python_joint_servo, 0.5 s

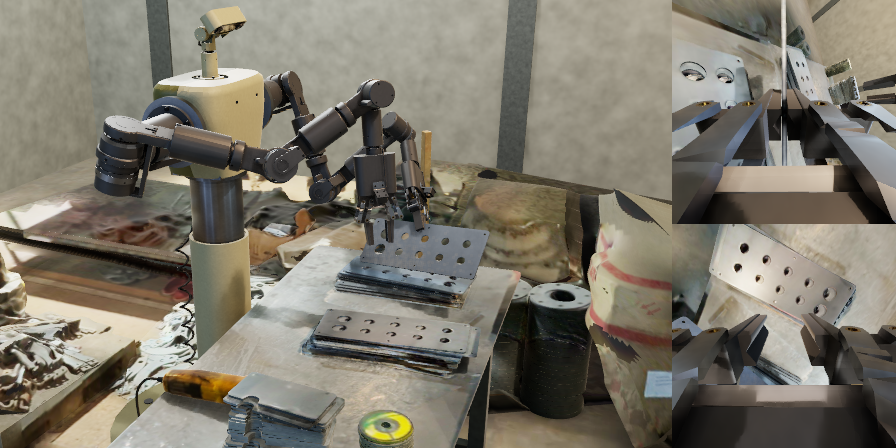R joints -18 116 66 -49 7 120 93, 466 -59 249, 13 -12 -98, -84 -55 -4, 35. L joints -111 -96 83 -112 -46 104 -11, 499 218 186, 34 -76 -55, -28 -64 72, 4. Camera 948 -1674 900, -32 88 -34, 94 34 0
right.servo_j([-0.309, 2.019, 1.146, -0.855, 0.122, 2.088, 1.619])
right.gripper.move(0.035)
left.servo_j([-1.946, -1.679, 1.448, -1.956, -0.803, 1.810, -0.190])
left.gripper.move(0.004)

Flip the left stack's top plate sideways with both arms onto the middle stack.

right.servo_j([-0.315, 2.015, 1.145, -0.857, 0.124, 2.092, 1.617])
left.servo_j([-2.065, -1.737, 1.860, -1.887, -0.667, 1.797, -0.243])
left.gripper.move(0.000)
